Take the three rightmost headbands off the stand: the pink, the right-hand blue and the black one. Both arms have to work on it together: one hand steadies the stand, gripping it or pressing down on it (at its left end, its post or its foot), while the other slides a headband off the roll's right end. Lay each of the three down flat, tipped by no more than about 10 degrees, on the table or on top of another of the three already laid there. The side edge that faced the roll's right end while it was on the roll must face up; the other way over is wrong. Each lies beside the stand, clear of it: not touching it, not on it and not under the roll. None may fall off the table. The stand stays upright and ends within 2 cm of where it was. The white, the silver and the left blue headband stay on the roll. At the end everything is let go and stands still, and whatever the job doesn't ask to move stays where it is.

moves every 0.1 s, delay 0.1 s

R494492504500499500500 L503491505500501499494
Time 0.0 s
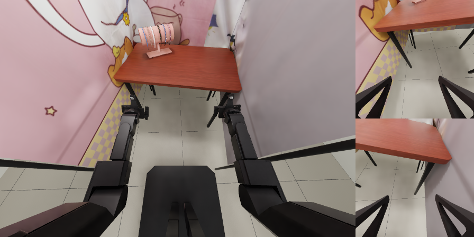C560 R576631350509553584599487497099e581606232 L439631349489553584598517502099e434606232

R484486508500497501500 L506484508500502499494
R474470517502495502489 L510468518503503498485
R467458523503494503489 L514456525504505497488
R460451527504493504486 L516449529504505497481
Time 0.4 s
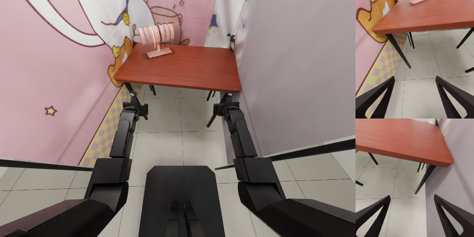C560 R572624354506555583599488501088e580606238 L442623354493555583599515499081e434605237

R455451527503492504492 L517447529504506496487
R455451526503492504487 L519447529505506496480
R456450526503492504491 L517448528504506497487
R456451525503492504487 L519449528503507496480
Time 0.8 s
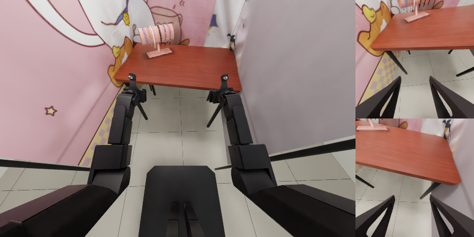C560 R557607364496554584599492510070e576603251 L448605365503553585599509492053e434602250

R457451525503492504492 L518448528504506497487
R457452525502491504487 L518449528504506497480
R457453525502492503491 L519452527503506497487
R458455525502492503487 L519454527502506497480
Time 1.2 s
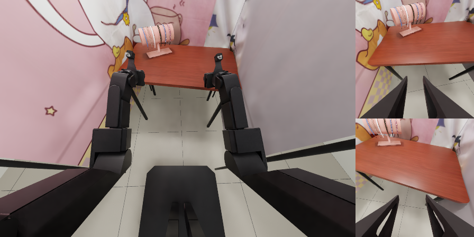C560 R545589373486551585598495519055e572599264 L453586374510548587599506485029e435597263

R456459524501492504492 L522455527502506496487
R463467520500493503490e491477535 L520462524502505496488
R466471517500494502494e495478531 L518469520501505497495
R477482512499496499494 L513481513499504498492
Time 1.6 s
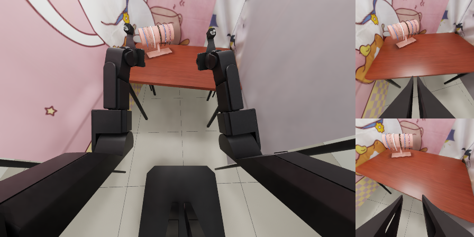C560 R531573382476548584596499528040e567591278 L459569384518545588598502479005e436590276

R483489509499496501500 L510486510500503498500
R487497504499497501500 L509494505
R490501500 L507499502
R491501499 L506501500
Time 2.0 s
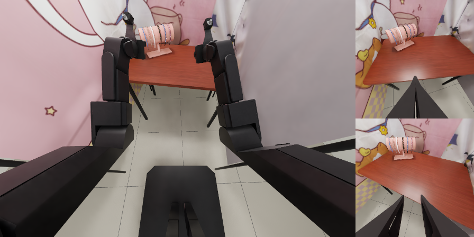C560 R528568385474549583595499530035e567587284 L461564387520544587597501477000e437586281

R491501499 L506500500
R491501499 L506500500
R491501499 L504500500
R494500499 L502499500
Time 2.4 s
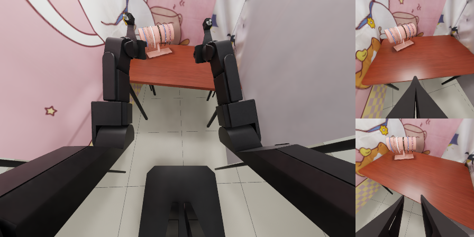C560 R527568385473549583595500531035e566587284 L462564387521544587597501476000e437586281

R497500500
hold
hold
hold
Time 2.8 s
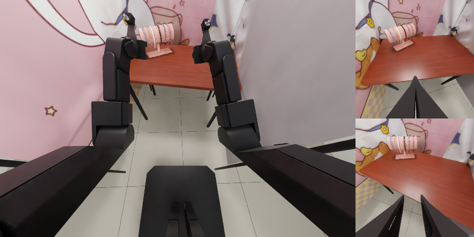C560 R526569385473549583595500531035e566587284 L462564387522544587597500476000e437586282

hold
B505501500
B510502501
B514503501
B518504501
B520505501
B520505502
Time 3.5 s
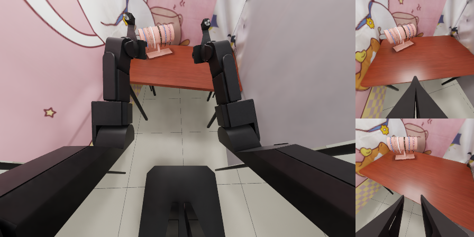C560 R520570382471549582594500533035e562588282 L457565383520544587597500478000e434587277

B520505502
B520505502
B520505501
B520505501
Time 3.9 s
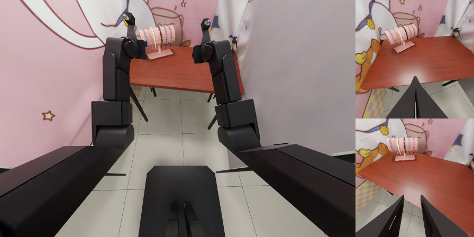C559 R522567385473549583595500531035e562586284 L459563388522544587597500476000e434585282

B521505501
B521505501
B521505502
B520505502
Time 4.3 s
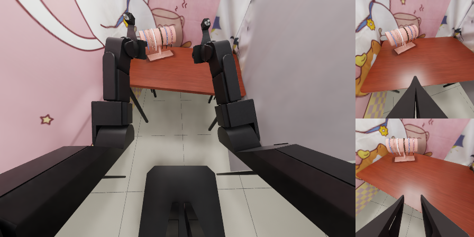C560 R523570384472549582595500532035e564588284 L459565387521544587597500476000e435587281

B520505502
B520505501
B520505501
B520505501
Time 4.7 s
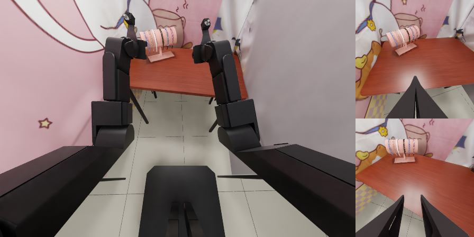C560 R521568385472549582595500532035e562587284 L458564387521544587597500477000e434586281

B520505501
B520505502
B520505502
B520505502
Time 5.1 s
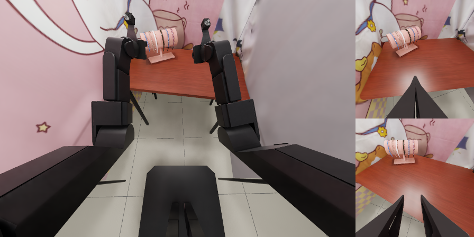C560 R523568383473549583595500532035e563587282 L460564386522544587597500476000e435586280

B520505501
B520505501
B521505501
B521505501
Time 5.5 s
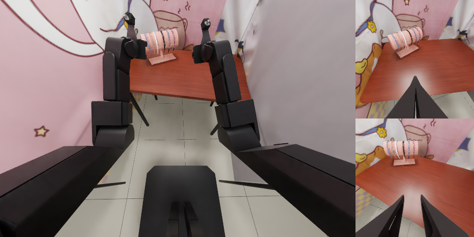C560 R522571384472549582595500533035e563589283 L458567386521544587597500477000e435588280

B521505502
B520505502
B520505502
B520505501
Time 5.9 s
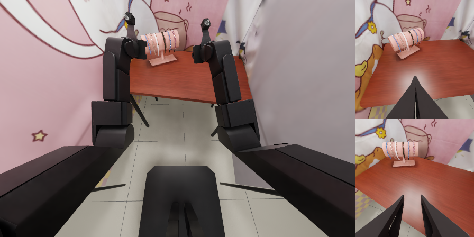C560 R522569382472549583595500532035e563588281 L459565385521544587597500476000e434587279

B520505501
B520505501
B520505501
B520505502
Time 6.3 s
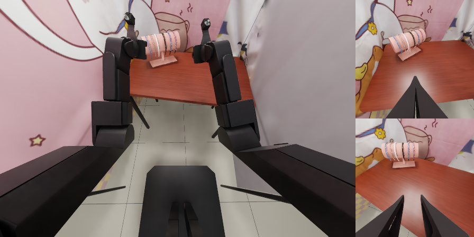C560 R521568383472549582595500533035e562586283 L458563385521544587597500477000e434585279

B520505502
B520505502
B520505501
B520505501
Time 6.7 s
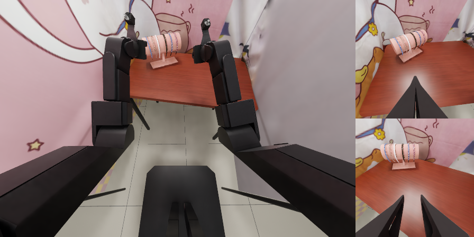C560 R522569386472549583595500532035e563587285 L459564389521544587597500476000e435586283

B521505501
B521505501
B521505502
B520505502
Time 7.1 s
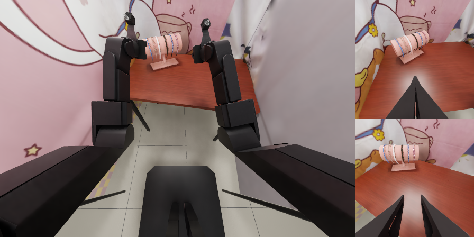C560 R522569384472549582595500532035e563587284 L459565387521544587597500476000e435587281

B520505501
B520505501
B520505501
B520505502
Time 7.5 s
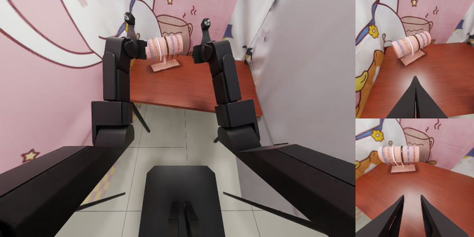C560 R522566382472549583595500532035e563584281 L459562384521544587597500476000e435583278

B520505502
B520505502
B520505501
B520505501
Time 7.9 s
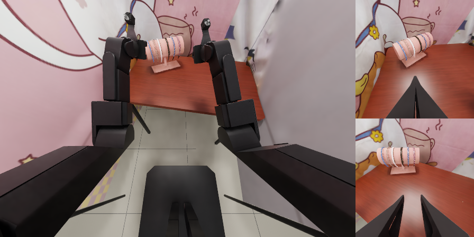C560 R524570383472549582595500532035e565588282 L461565385521544587597500476000e437587279

B521505501
B521505501
B521505502
B520505502
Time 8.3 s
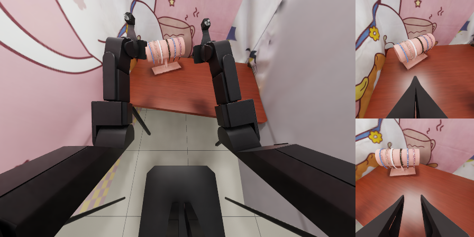C560 R520573384472549583595500532035e561591283 L457568386521544587597500476000e433590280

B520505501
B520505501
B520504501
B520504502
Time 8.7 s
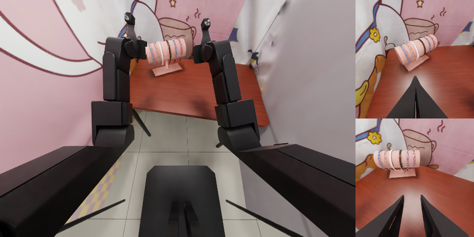C560 R520569387472549583595500532035e560587286 L456565389521544587597500476000e432587283

B520505502
B520505502
B520505501
B520505501
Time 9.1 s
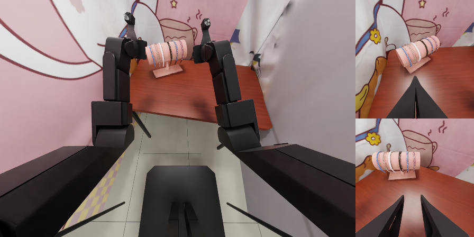C560 R521569387473549583595500532035e562587286 L458565390522544587597500476000e433586284

B520505501
B520505501
B521505502
B521505502
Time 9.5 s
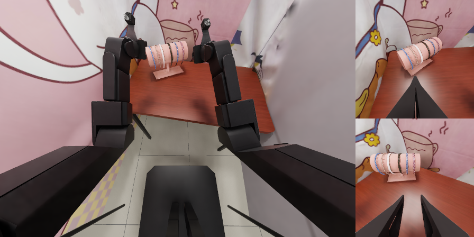C560 R521569384472549582595500532035e562587284 L458564386521544587597500477000e434586280

B521505501
B520505501
B520505502
B520505502
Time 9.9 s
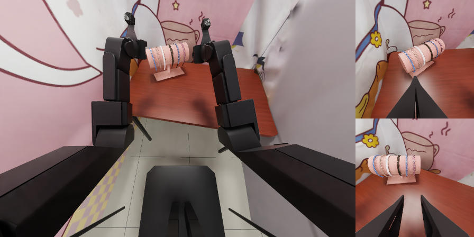C559 R525567383474549583596500530035e563585281 L461562387523544587596500474000e434584282

B520505501
B520505501
B520505501
B520505502
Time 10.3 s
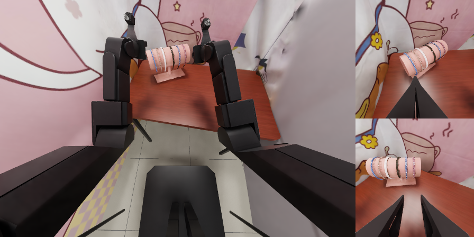C560 R521570385473549583595500531035e561588284 L458565388522544587597500475000e433587282

B520505502
B521505501
B521505501
B521505501
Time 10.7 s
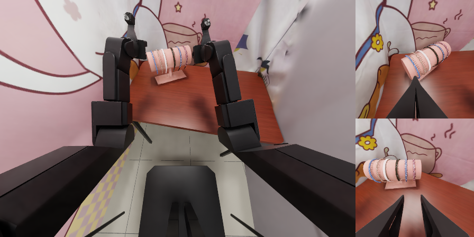C560 R520569387473549583595500531035e560588286 L457565390522544587597500475000e432587284

B520505501
B520505502
B520505502
B520504501
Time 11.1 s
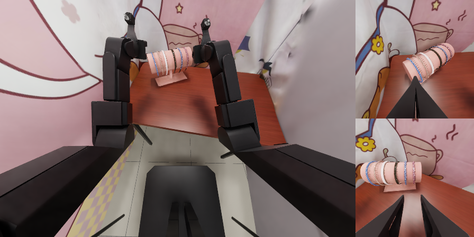C560 R524569386472549582595500532035e564587285 L460564388521544587597500476000e436586282

B520505501
B520505501
B520505502
B520505502
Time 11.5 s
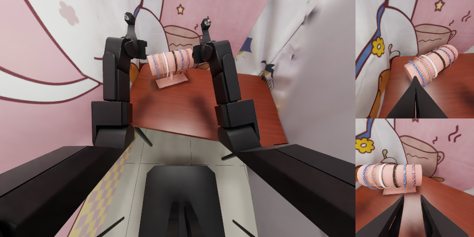C560 R521570386472549582595500532035e561588286 L457565388521544587597500477000e433587282

B520505502
B521505501
B521505501
B516504501
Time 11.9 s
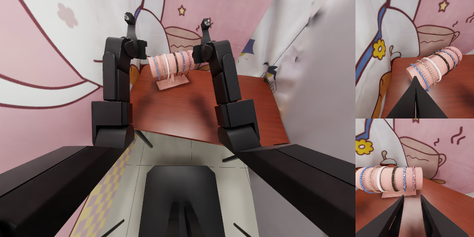C560 R521570385472549583595500532035e562588284 L458566387521544587597500476000e434587281

B511502501
B506501501
hold
hold
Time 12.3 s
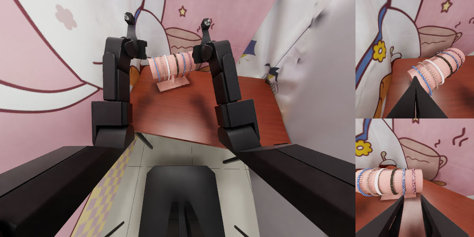C560 R522569384472549582595500532035e563587284 L459565386521544587597500477000e435587280

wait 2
R499504503498500499500 L502504503498500501500
R497509507496500499500 L503508505495500501500
R494516512494500498500 L505514508492500502500
R491520515492500497500 L507517510491500503500
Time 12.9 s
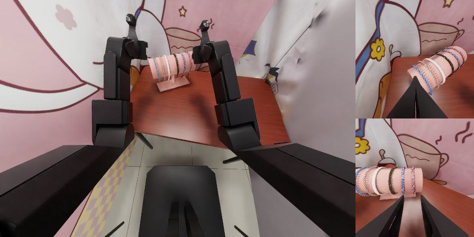C560 R522573387473553580595500532035e563586286 L459568388520550584597500476000e435585282

R491521515491501497500e501484516 L509518510491500502500
R492519514492501498500e502484515 L509517509492500502500
R496515510495499496500 L506513507494500502500
R501512508496500498500 L505510506495500502500
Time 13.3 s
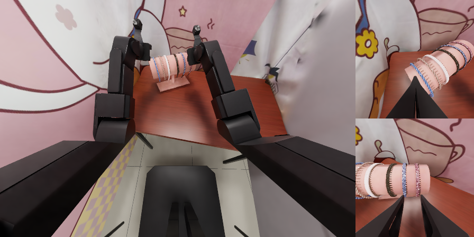C560 R518580392474562574595500532035e562581290 L462574391519559578597500476000e437583285

R501507504 L503505503
R501501502 L503501502
R501498501 L503500501
R502498501 L503500501
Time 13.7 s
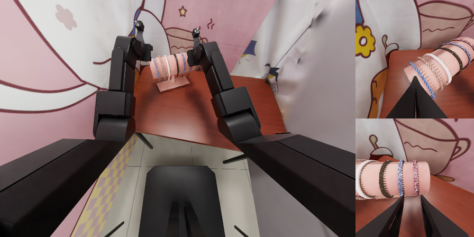C560 R518582392475564573595500532035e562580291 L462575392519561577597500476000e437582286

R502498501 L503499500
R501498501 L503499500
L502499500
hold
hold
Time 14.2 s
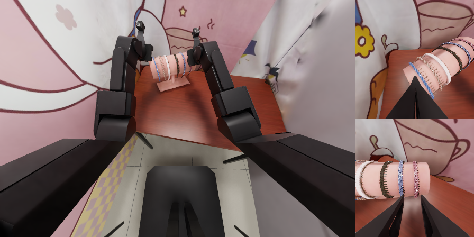C560 R518582393475564573595500532035e562580292 L462576392519561577597500476000e437582286

hold
L500502500
L500507500
L500509500
L499513499
L499516498
L499515498
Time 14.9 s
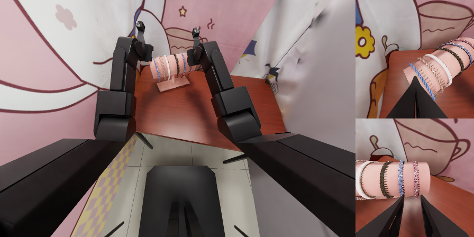C560 R518582393475564573595500532035e562580292 L462576393519560578597501476000e437582286

L499516497
L499517496
L498518496
L498518495
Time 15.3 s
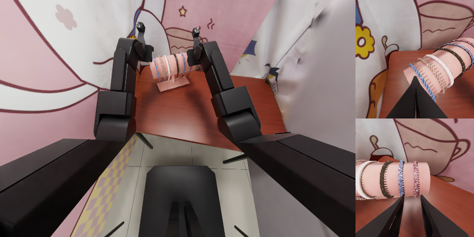C560 R518582393475564573595500532035e562580292 L462577393519560578597501476000e437582286

L498518496
L498515496
L498516496
L498516495
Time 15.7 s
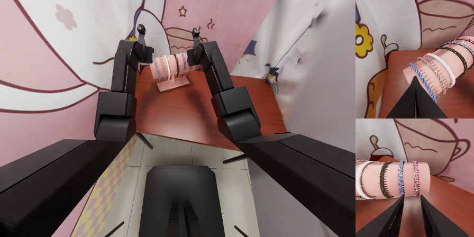C560 R518582393475564573595500532035e562580292 L462578393519560578597500476000e437582286

L497518495
L497518495
L497517496
L497519496
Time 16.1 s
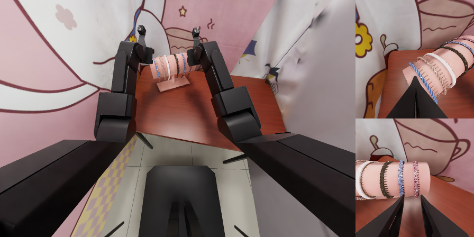C560 R518582393475564573595500532035e562580292 L462579393519559578597500476000e437583286

L497520495
L497521494497500500500
L496521494497500500500
L496522494496500501500e498502497
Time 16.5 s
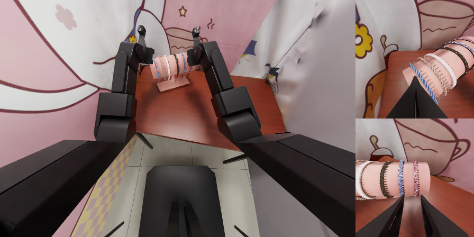C560 R518582393475564573595500532035e562580292 L462579394519558579597501476000e437583285

L496523494496500501500e498502497
L497523494496500501500
L497524494496500500500e500502497
L497525494496500500500e500502497
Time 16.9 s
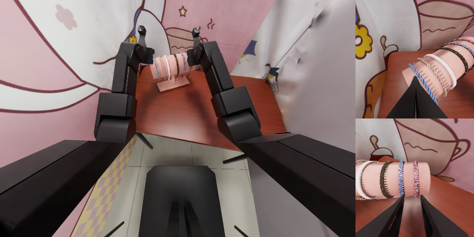C560 R518582393475564573595500532035e562580292 L463579394519557580597501476000e437583285

L496526493495500501500e499502497
L495526492494499501500e499502497
L494527492495499501500e499503498
L495528492495500501500e499504498
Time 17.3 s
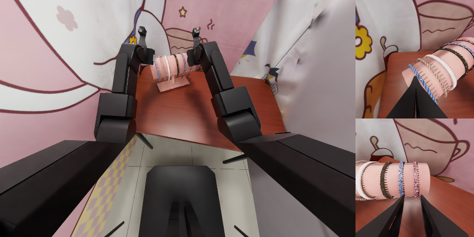C560 R518582393475563573595500532035e562580292 L463580394520557580597501476000e437583285

L495528492494500501500e499504498
L495528492494500500500e499504498
L495528492494499500500e499504498
R502501502 L495528492494499500500
R503502504 L496528492494500501500
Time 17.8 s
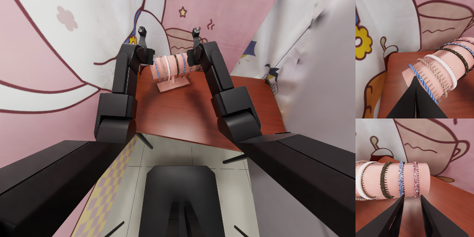C560 R518582393475563573595500532035e562580292 L463580394520556580597501476000e437583285

R504504505 L496528492494500501500
R503503506 L496528492494500500500
R503501507 L497528492494500500500
R502500507e507491507 L496528492494500500500
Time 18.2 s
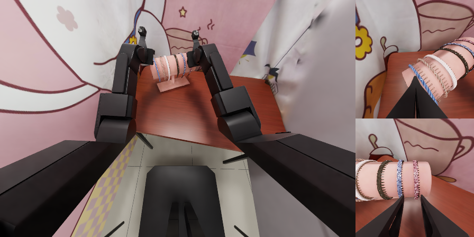C560 R518584394475564573595500532035e562579292 L463580394520556580597501476000e437583285

R501501506e507491507 L496528492494500500500
R505501507 L496528492494499501500
R506501506 L496528492494499501500
R504500505 L497528492494500500500
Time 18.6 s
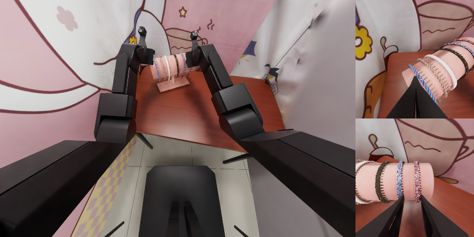C560 R517586396474564573594501533035e563577294 L463580394519556580597501476000e437583285

R503499504 L496528492494500500500
R503499504 L496528492494500500500
R502499504 L496528492494500501500
R502498504e506493505 L496528492494500501500
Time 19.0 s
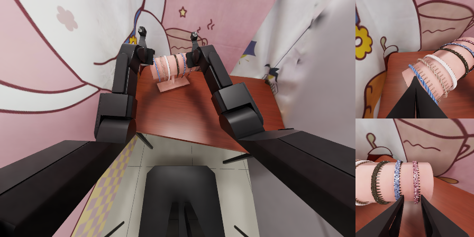C560 R517587397475564573595501533035e563577294 L463580394519556580597501476000e437583285

R501497503e506492505 L497528492494500500500
R504498504 L496528492494500500500
R505500504 L496528492494500500500
R505500503 L496528492494500500500
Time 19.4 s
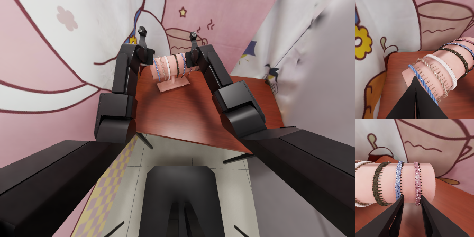C560 R516587397474563573594500533035e564575295 L463580394520556580597501476000e437583285

R504501503 L496528492494499500500
R504502503 L496528492494499501500
R504502503 L496528492494500500500
R500500500500500500500 L497527492494500500500
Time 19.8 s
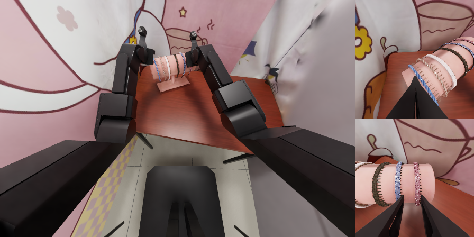C560 R516586398474563573594500533035e564575296 L463580394520556580597501476000e437583285

L496527492494499501500
L496527492494499501500
L497526492494500500500
R500499500500500500465 L497526492494500500500
R500499501500500500465 L496526492494499501500
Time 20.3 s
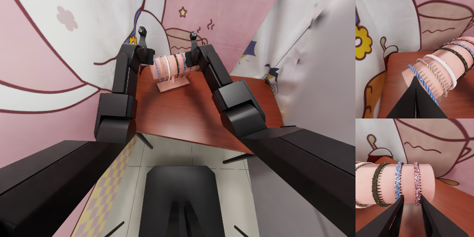C560 R516586398474563573594500533027e564575296 L463580394520556580597501476000e437583285

R500499501500500500481 L496526492494499501500
R500500500500500500492 L497526492495500500500
R500500500500500500492 L497525492495500500500
R500500500500500500492 L496525492494500500500
